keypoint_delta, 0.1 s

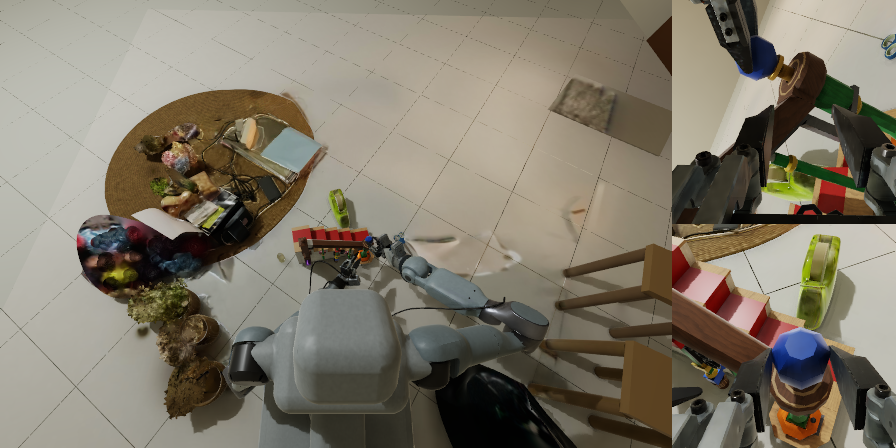R 176 1162 438, -45 63 63, 81 0 58, 39. L 124 1202 370, 57 18 80, 32 85 -41, 38. Camera 1453, 2 91 41, 100 -2 0

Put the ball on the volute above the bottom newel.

R500506500531499522468499477 L500500500502504498499497501
